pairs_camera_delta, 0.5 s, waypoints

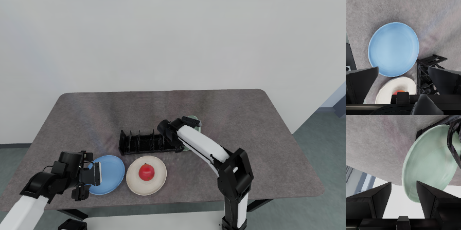R 104 116 789, 53 13 84, -76 -35 54, 44. L -336 235 671, -2 21 98, 0 -98 21, 92. Camera 834, 1 -66 -75

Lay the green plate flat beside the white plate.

R: position x=+12 y=+2 z=+22 rotation rx=-0.1 ry=-0.3 rz=-0.1 grip=-44 | L: position x=-1 y=+0 z=+0 rotation rx=-0.6 ry=+0.0 rz=-0.1 grip=+1
